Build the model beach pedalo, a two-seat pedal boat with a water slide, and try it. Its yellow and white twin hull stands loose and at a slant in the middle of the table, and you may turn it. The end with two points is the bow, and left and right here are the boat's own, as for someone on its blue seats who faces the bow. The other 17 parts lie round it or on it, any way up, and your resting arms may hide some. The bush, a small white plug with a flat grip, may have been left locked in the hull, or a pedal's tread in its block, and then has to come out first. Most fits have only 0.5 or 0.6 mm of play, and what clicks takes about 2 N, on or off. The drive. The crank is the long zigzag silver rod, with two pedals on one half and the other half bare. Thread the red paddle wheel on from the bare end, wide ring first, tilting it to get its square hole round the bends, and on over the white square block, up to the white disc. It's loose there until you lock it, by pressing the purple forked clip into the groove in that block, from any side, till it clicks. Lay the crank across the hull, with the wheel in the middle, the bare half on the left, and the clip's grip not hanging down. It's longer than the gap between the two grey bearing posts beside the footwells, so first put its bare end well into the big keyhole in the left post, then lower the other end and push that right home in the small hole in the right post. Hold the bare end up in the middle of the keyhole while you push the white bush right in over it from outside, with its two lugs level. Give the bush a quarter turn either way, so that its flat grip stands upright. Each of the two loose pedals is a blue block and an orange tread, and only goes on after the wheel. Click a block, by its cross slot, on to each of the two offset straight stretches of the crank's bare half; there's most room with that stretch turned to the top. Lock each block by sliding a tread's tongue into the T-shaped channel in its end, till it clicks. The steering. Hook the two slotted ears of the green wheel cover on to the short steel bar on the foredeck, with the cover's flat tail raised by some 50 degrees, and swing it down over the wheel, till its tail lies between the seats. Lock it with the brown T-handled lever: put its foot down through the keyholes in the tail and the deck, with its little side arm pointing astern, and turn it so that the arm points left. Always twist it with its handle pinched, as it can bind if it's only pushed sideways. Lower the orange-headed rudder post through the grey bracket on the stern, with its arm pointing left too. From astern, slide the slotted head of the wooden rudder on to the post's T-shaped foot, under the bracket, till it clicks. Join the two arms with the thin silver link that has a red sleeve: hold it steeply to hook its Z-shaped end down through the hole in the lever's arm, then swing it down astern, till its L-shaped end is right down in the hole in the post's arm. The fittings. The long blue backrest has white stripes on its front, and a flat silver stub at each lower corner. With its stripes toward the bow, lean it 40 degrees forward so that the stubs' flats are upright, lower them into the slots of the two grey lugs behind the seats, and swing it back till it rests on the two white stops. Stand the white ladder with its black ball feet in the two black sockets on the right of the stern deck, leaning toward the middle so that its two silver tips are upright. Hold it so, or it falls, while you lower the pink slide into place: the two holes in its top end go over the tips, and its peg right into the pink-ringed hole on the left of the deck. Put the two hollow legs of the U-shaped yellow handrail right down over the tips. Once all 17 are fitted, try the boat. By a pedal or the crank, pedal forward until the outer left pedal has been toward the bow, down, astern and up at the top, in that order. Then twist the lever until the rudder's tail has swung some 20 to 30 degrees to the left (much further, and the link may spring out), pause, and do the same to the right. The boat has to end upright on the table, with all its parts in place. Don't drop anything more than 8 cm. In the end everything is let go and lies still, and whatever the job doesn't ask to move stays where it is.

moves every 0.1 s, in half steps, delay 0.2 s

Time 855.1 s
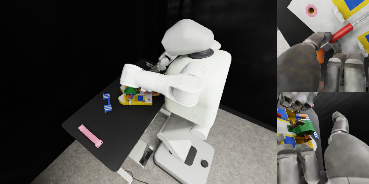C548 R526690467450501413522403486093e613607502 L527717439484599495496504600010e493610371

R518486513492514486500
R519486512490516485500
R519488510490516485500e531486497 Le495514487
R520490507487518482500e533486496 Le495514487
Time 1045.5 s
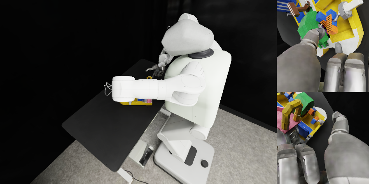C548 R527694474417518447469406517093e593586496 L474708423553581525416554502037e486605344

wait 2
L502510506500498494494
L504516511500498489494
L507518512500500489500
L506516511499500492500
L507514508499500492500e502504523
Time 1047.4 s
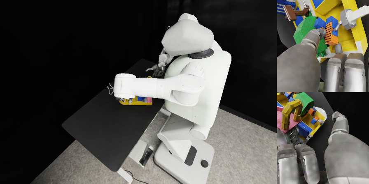C548 R527694474417518447469406517093e593586496 L478716426560576525421562500034e487609351

L507504502
L507504502
L506504500
L506504500
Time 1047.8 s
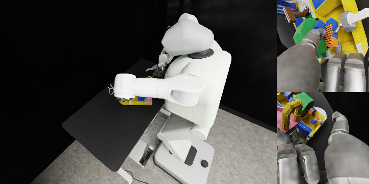C548 R527694474417518447469406517093e593586496 L479717426560576525421562500034e487609351

L506504500
L506504500
L504502499e501494508
Le501494508
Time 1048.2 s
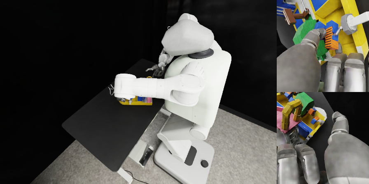C548 R527694474417518447469406517093e593586496 L480717426560576525421562500034e487610352

hold
hold
hold
hold
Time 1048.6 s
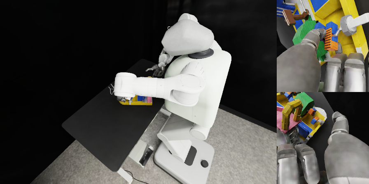C548 R527694474417518447469406517093e593586496 L481717426560576525421562500034e487609352

L500500500500500500476
L500500500500500500476
L500500500500500500494
L500500500500500500494
L501500502500500500494
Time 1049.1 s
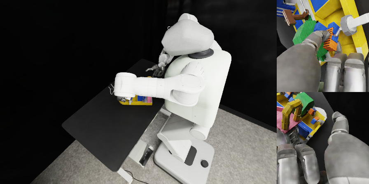C548 R527694474417518447469406517093e593586496 L481717426560576525421562500018e487609352

hold
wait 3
L497506499500500504490
L494510500500500511490
L496512500501500513490
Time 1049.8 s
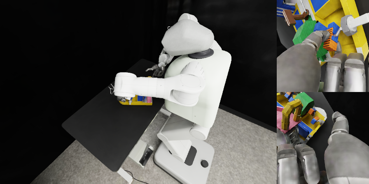C548 R527694474417518447469406517093e593586496 L480718426559577525420561500018e487609353

L500514500501500513490
L502514499501502513490
L504514500500502511490
L508512499500500511490
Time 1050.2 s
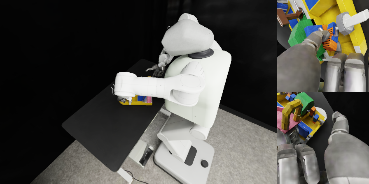C548 R527694474417518447469406517093e593586496 L480720426552582525416554501018e487610354

L510510498500500511490
L513506499
L513506499
L513502499e502492512
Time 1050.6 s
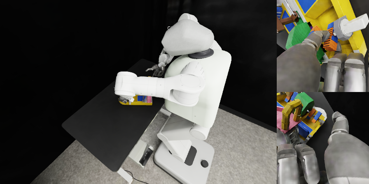C548 R527694474417518447469406517093e593586496 L482723426546585525412547501018e488610355

L515500499e503490514
L513496501
L511494502
L509490501
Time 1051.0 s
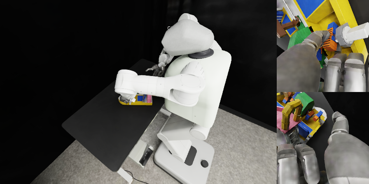C548 R527694474417518447469406517093e593586496 L484723426546585525412547501018e488609357

L508488499
L504488500
L502486499
L498486501
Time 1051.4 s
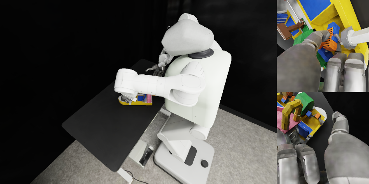C548 R527694474417518447469406517093e593586496 L486721426546585525412547501018e488607357

L496486500e501482508
L494488500e502482510
L490488502
L492494501
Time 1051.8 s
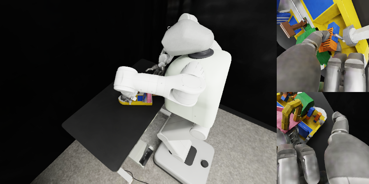C548 R527694474417518447469406517093e593586496 L486718425546585525412547501018e488604357

L492496501
L491498499
L491498499
L492498501
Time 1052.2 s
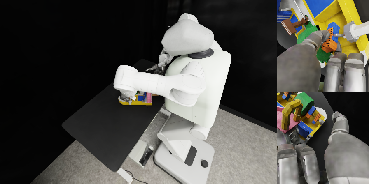C548 R527694474417518447469406517093e593586496 L485717426546585525412547501018e488603357

L489498500
L489500500
L487500501
L487500499e504494509
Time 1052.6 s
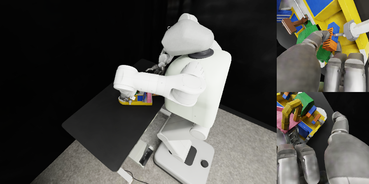C548 R527694474417518447469406517093e593586496 L484717426547585525412548501018e488603357

L490502497e502494510
L497502499
hold
hold
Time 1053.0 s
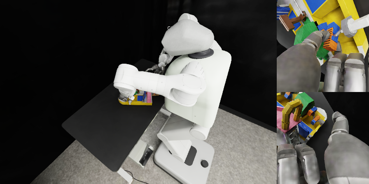C548 R527694474417518447469406517093e593586496 L482717426545585525412547501018e488602358

hold
hold
L500500500500500500517
L500500500500500500517
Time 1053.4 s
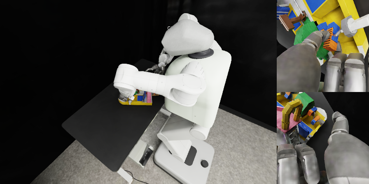C548 R527694474417518447469406517093e593586496 L482717426545585525412547501018e488602358

L502500499500500500512
hold
hold
hold
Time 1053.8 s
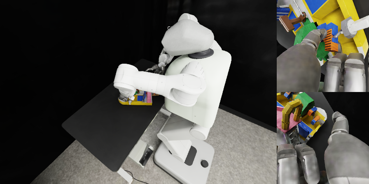C548 R527694474417518447469406517093e593586496 L482717426546585525412547501029e488602358

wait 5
L494490500
L487480501
L483476500
L489486500
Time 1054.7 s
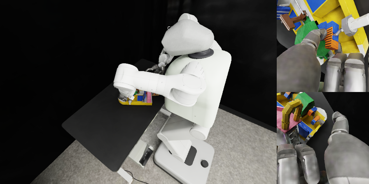C548 R527694474417518447469406517093e593586496 L481715426545585525412547501029e488601357

L494484500
L491478499
L489474500
L494484500
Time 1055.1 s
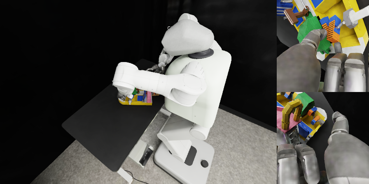C548 R527694474417518447469406517093e593586496 L479711426545585525412547501030e488598356

L497494499
hold
hold
hold
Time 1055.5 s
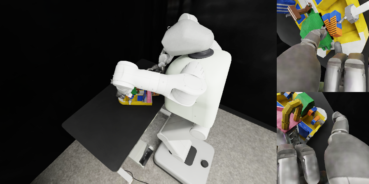C548 R527694474417518447469406517093e594586496 L478709426545585525412547501030e488596355

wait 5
R510500492503498501500 L498494501500502500500
R518502485506498504500 L497488499501504502500
R521502483508500503500 L496486500501506502500
R521500483507500502500 L496486500499506503500
R521500483505500502500 L496486500500506504500
R521500481506498504500 L496486500501506504500
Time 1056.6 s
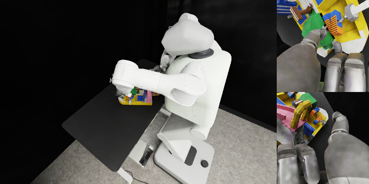C548 R531694471417518447471405513093e594585496 L477706425546586524411546504030e488594355

R521500481508498503500 L496484500501506502500
R512500491 L497490499
R512504491505500502500 L503496503500506504500
R518508485508500503500 L506500504500510506500
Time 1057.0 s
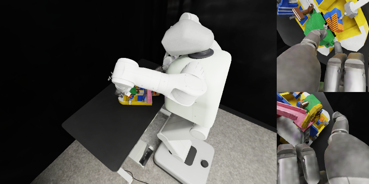C548 R535694467417519448473404509093e595585496 L476703425545587522411544507030e488592355

R520510480510498503500 L507498506500510506500
R519510482510498505500e484506497 L507498506500510504500
R521510481510498505500 L507498508500512504500
R520510480508498505500 L507500506500512506500
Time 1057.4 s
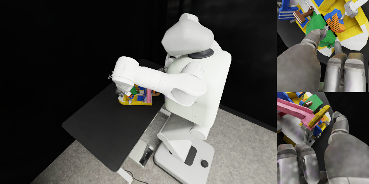C548 R539696464417520449476403502093e594586496 L478703426543589518410541514030e489591356

R513506489 L504500505501506504500
R513508489507500502500 L506500504501508504500
R513514484512498504500 L508498505500512506500
R516516481512498504500 L509498507498514507500
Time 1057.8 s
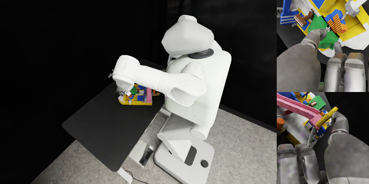C548 R542697461416520449479402496093e593589496 L479703427541590516410538520030e489590358

R516516481510498505500e521536516 L507498508500514506500
R516516481511498507500e532540518 L509500507500512506500
R512512491508500503500 L507500506500508504500
R509514490508500503500 L507498506500510504500
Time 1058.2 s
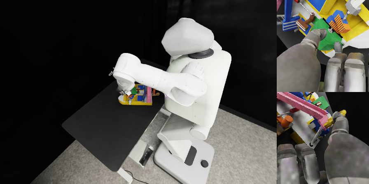C548 R545701457416521450483402487093e594594498 L481703428538592511410534529030e490589360

R508518486511500507500e526542512 L507498506500512506500
R511524483513498506500e535550514 L509498507501514508500
R513524489513500506500 L510500509501516508500
R511520489510498505500 L509500507500512506500
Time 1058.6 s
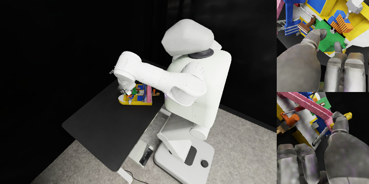C548 R547704454416522451486403481093e598601500 L482703429535593509411530535030e491588361

R505522496510500503500 L507498506500510504500
R496526500510500505500e546548502 L507498506500512504500
R496528500510500505500e540550498 L507500508500512506500
R497530499510500503500 L509500507500512506500
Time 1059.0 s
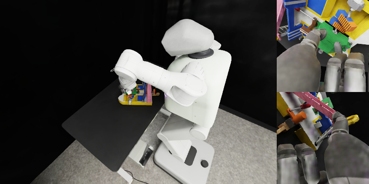C548 R547709453415522452491405471093e607612501 L484703430532595505414526544030e492587364

R496530500510500503500 L508498505500512506500
R494528500510498505500 L507498506500510506500
R497518499 L504500505501506502500
R502506499 L512500508500516506500
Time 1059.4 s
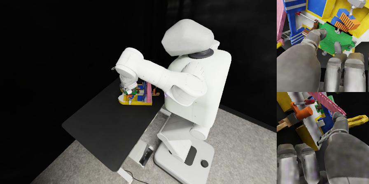C548 R546715453415523453494407464093e612620501 L486702432527596502417522551030e493586367

Re533510498 L520498514499530515500
Re540512498 L524496519500534517500
R507504502 L522498519500534517500
L522498517500534517500
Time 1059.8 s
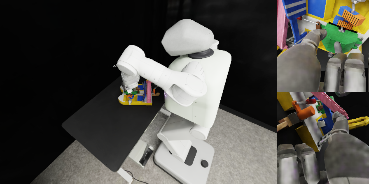C548 R545715453415523453495407463093e615623500 L489702433521598499424517563030e495585370

L523498517499534515500
Re538514494 L523498517499534515500e505502509
Re542514493 L523498517500532517500e499504503
R507504502 L514500510499518509500
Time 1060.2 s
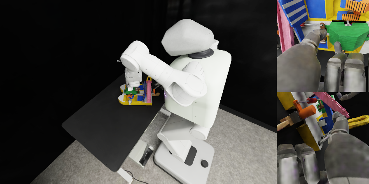C548 R545715452415523452496407463093e618624500 L494702438506600494444508582030e499583376

L514498510498516507500
L515498511500522511500
Re531510492 L515498511500522511500e493508494
Re531512492 L514498510499520509500e486512486
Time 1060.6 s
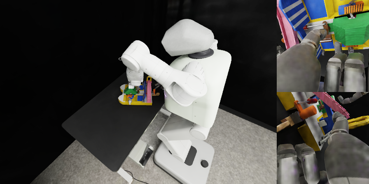C548 R546715453415523453495407464093e621625499 L497702440497600493456505590030e499584377

R505504502 L511500507501518508500
L512500508501518508500
L510500509501514508500
L510498509500514506500e489512489
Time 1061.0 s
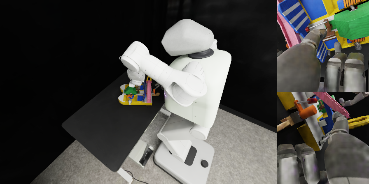C548 R546716453415524453494407463093e624626498 L500701441489599494469502595030e499585376

Re523508493 L509498507500514506500e482516481
Re525510493 L506500504500510504500
R504504500 L508500505500510504500
L508500505500510504500
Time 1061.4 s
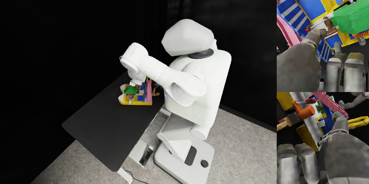C548 R546716453415524453494407464093e626627498 L501701443484599495478501598030e498586376

L506500504500508504500e489512487
L506500504501506504500e484516480
L503500501501504502500
Re517506494 L505500502499508503500
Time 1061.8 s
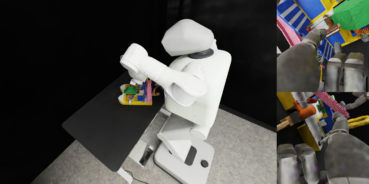C548 R546715453415523453495407464093e627628497 L503701444481598496484501599030e498587376

Re517506494 L506500504500508504500
R504502500 L506500504500508504500e492512490
L506500504500508504500e489514487
L505500502501508502500
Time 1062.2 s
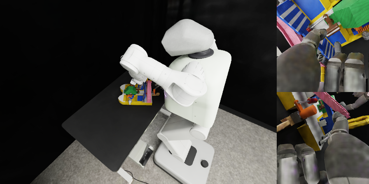C548 R546716453415524453494407463093e629628497 L504701445477597497490500600030e497588375

L506498504501508504500
L507500506500508504500
L506500504499506503500e493510494
Re511506496 Le491512488
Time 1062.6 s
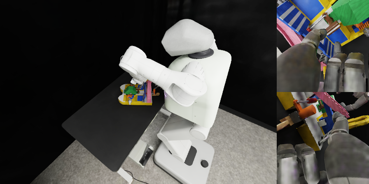C548 R546715453415524453494407463093e629628497 L505701445475597499495500600030e496589374

Re511506496
R504502499
hold
hold
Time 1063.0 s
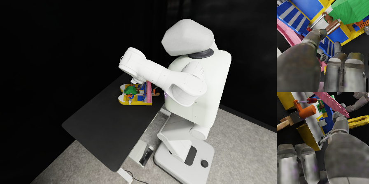C548 R546715453415524453494407463093e631629496 L505701445474597499497500600030e495590373

hold
hold
hold
hold
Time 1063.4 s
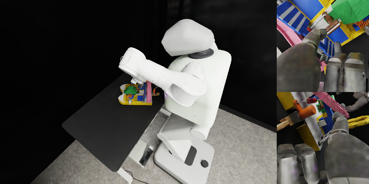C548 R546715453415524453494407463093e631629496 L505701445474597499497500600030e495590373

hold
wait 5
L498508501501502502487
L496516500501504502487
L496516500502504499495
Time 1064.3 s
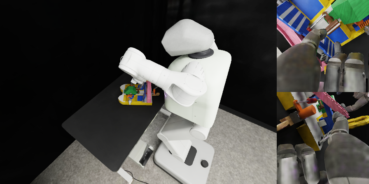C548 R546715453415524453495407463093e631629496 L505701445474597499497500600026e495591373

L498514501e492520490
L496514500e491522488
L495512498500502500500
L497510499
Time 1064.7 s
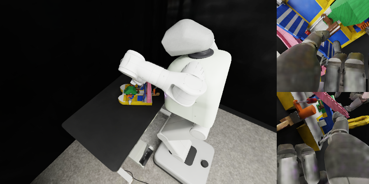C548 R546715453415524453495407463093e631629496 L504705445474597500499500600018e495594373

L498510501
L498510501
L498508501500502500500e495516491
L498506501e494516489
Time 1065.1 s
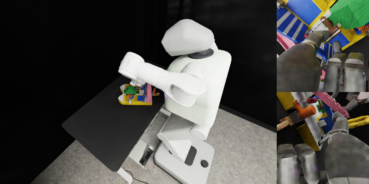C548 R546715453415524453495407463093e631629496 L504707445474596500500500600018e494596373

L497506499
L498506501
L498506501
L498506501
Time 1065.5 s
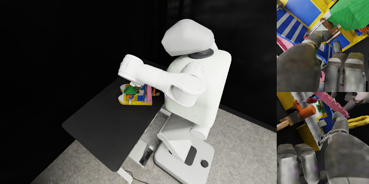C548 R546715453415524453495407463093e631629496 L503708445474596501501500600018e493598372

L498506501
L500506500
L500506500e495514491
L498506501e494516489
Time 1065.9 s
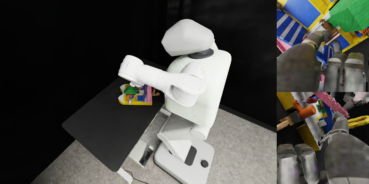C548 R546715453415524453495407463093e631629496 L503709445474597500501500600018e493600372

L497508499
L498506501
hold
hold
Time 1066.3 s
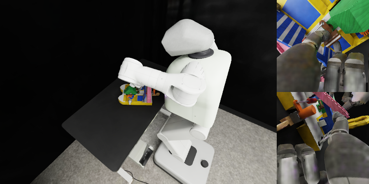C548 R546715453415524453495407463093e631629496 L503710445474597501501500600018e493601371

hold
hold
L500500500500502500481
L500500500500502500481
L500500500500500500492
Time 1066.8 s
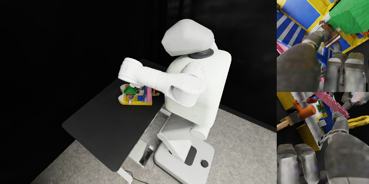C548 R546715453415524453495407463093e631629496 L503711445474597501502500600012e493602371

L500500500500500500492
L500500500500500500492
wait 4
L500500500500508500492
L499500498500516500492
L499500498500520500492
L500500500500520500492
